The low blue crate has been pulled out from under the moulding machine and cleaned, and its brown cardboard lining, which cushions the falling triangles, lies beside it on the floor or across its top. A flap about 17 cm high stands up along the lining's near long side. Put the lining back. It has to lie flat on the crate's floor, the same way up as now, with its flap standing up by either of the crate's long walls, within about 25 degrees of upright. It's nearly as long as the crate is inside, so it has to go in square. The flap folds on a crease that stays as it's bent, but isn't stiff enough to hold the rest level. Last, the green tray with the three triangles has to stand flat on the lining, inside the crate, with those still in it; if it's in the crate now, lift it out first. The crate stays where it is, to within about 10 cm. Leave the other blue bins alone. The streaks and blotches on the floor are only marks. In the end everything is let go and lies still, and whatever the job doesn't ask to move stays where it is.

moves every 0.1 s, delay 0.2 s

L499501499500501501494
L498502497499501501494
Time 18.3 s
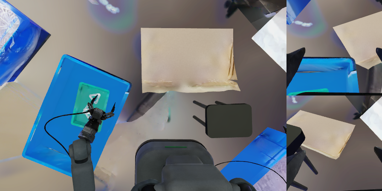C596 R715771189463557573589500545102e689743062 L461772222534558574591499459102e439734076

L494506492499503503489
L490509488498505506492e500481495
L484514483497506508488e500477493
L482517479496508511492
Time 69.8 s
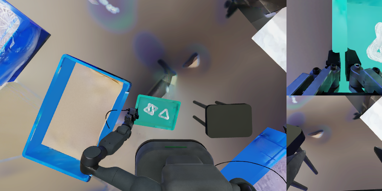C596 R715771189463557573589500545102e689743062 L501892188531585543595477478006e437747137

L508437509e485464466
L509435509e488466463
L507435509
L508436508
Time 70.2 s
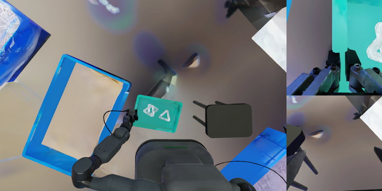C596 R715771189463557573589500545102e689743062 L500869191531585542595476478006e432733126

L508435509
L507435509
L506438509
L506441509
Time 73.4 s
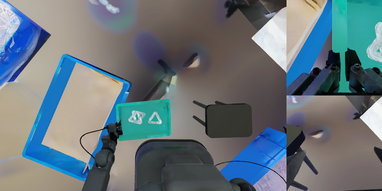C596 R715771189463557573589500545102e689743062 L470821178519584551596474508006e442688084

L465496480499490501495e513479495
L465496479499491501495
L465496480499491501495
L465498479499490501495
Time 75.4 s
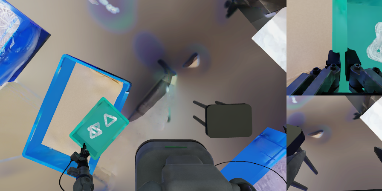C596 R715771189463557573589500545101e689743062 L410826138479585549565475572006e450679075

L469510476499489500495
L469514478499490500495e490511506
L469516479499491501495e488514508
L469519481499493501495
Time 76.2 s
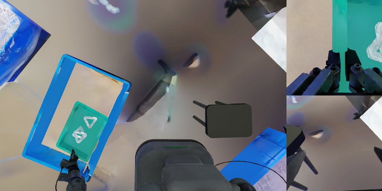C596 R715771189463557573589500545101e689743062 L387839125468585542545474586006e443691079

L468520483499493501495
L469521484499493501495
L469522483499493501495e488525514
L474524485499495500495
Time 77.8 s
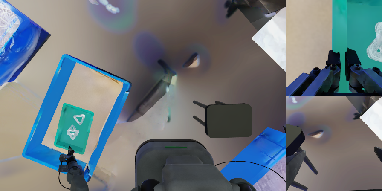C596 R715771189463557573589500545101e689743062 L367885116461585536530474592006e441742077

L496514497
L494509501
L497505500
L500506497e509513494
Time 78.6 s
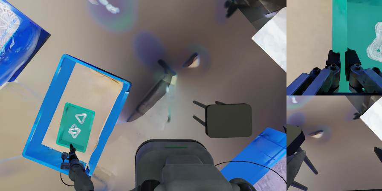C596 R715771189463557573589500545101e689743062 L367893115461585536530475592006e447755074

L500505497
L500505497e506509497
L500503498e506507497
L498500499
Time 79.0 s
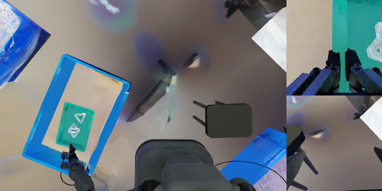C596 R715771189463557573589500545101e689743062 L367895115461585536531475592006e448757074

L498500498
L499500498
L499500498
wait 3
L500500499500500500525
L500500499500500500525
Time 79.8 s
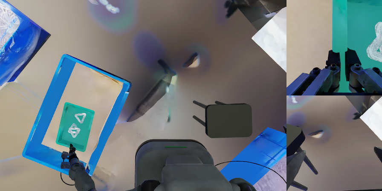C596 R715771189463557573589500545101e689743062 L366895115461585536530475592006e449759074

L500501499499500500520
L500501499499500500506
hold
hold
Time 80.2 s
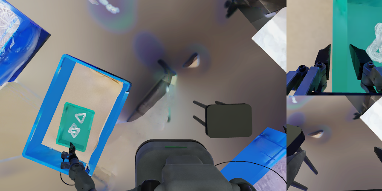C596 R715771189463557573589500545101e689743062 L366895115460585535529475592029e449758073

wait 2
L502498499
L503495498
L506485494
L509477492
L512466490
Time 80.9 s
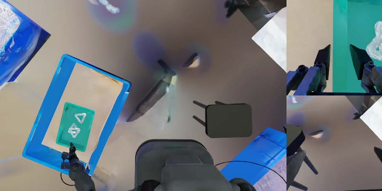C596 R715771189463557573589500545101e689743062 L367892114460585535529475592030e449754071

L514458491
L511449494e504450474
L509444497e508449475
L505439500501500500524
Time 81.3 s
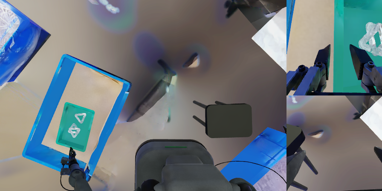C596 R715771189463557573589500545101e689743062 L371877109460585535529476593030e449737063

L504438501501500500524
L504437501500501500540
L504437500500501500529
L503438500500501500527
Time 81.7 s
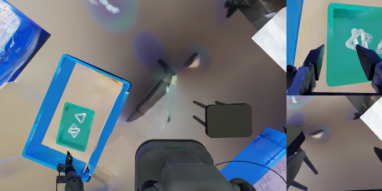C596 R715771189463557573589500545101e689743062 L373852108460585535529475593058e453717055

L502439500500500500514
L501450501500500500507
L501460502
L502476501
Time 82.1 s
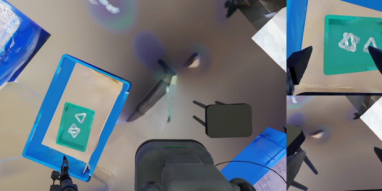C596 R715771189463557573589500545101e689743062 L374830108461585535529475593085e459702051

L500486500
L501495500
L500497500
hold
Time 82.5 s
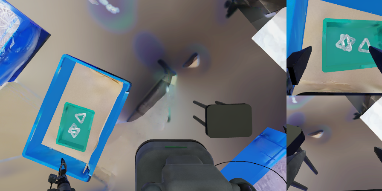C596 R715771189463557573589500545101e689743062 L374823108461585535529475592085e462697050

hold
hold
hold
hold
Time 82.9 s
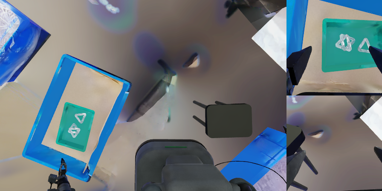C596 R715771189463557573589500545101e689743062 L374823108461585535529475592085e462696050

hold
hold
hold
hold
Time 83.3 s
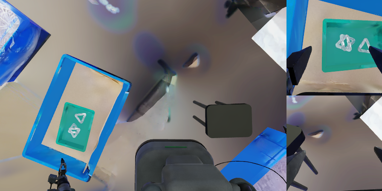C596 R715771189463557573589500545101e689743062 L374823108461585535529475592085e462696050

hold
hold
hold
hold
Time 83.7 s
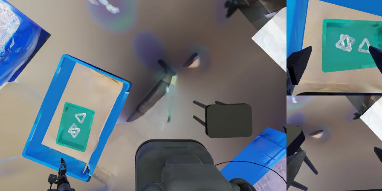C596 R715771189463557573589500545101e689743062 L374823108461585535529475592085e462696050

done
